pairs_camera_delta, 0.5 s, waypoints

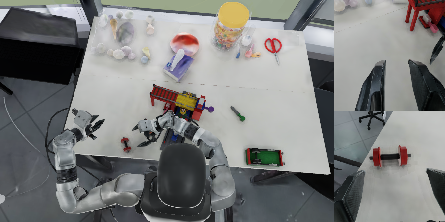R -130 114 966, -83 44 34, -31 -87 38, 71. L -261 31 871, 48 -45 75, 82 53 -20, 25. Camera 993, 2 -39 -92

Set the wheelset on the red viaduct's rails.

R: position x=-13 y=+10 z=+6 rotation rx=+0.8 ry=-1.0 rz=-1.4 grip=+1 | L: position x=+0 y=+0 z=+0 rotation rx=+0.0 ry=+0.0 rz=+0.1 grip=+1
